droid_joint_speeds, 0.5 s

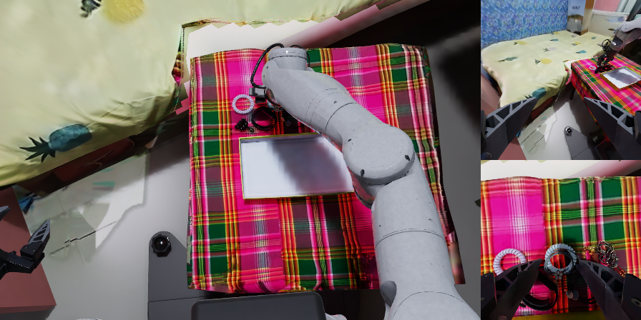R joints -24 -83 -18 -33 136 36 -35, 551 -116 27, 21 -2 -98, -9 -100 0, 62. L joints 133 -73 -149 -120 -13 28 -69, 256 403 261, 75 -33 -57, -38 -92 3, 79. Camera 86 14 1169, 27 -2 -96, -8 -100 0

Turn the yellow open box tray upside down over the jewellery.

[0.13, 0.24, 0.04, -0.42, 0.11, 0.01, -0.20, 0.59, 0.00, 0.00, 0.00, 0.00, 0.00, 0.00, 0.00, 0.00]
